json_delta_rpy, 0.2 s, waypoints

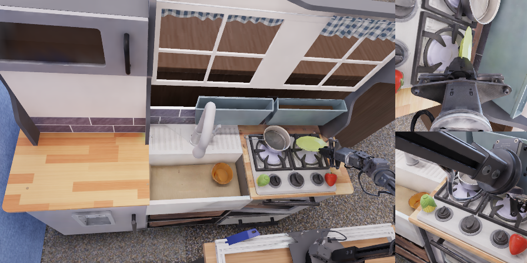R 317 -80 91, 63 21 -75, 71 24 66, 2. Camera -11 497 814, 47 -19 -86, -8 -98 18

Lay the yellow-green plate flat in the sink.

{"arm": {"position": {"x": -0.3, "y": 2.3, "z": 2.3}, "rotation": {"roll": 0.0, "pitch": -0.1, "yaw": 0.6}, "grip": 0.00}}
